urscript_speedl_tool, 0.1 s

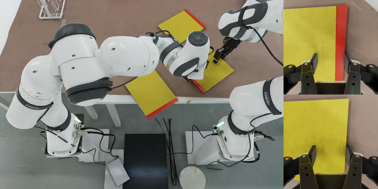R 388 911 640, -19 97 -13, 79 23 57, 55. L 254 912 539, 18 98 13, -79 22 -57, 55. Camera 926, -2 90 43, 100 2 0

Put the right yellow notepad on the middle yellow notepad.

speedl(in_tool([-0.003, -0.031, -0.021, 0.05, 0.00, 0.00]), a=5) # right
rq_move(95) # right
speedl(in_tool([-0.002, -0.029, -0.018, 0.07, -0.01, -0.06]), a=5) # left
rq_move(97) # left
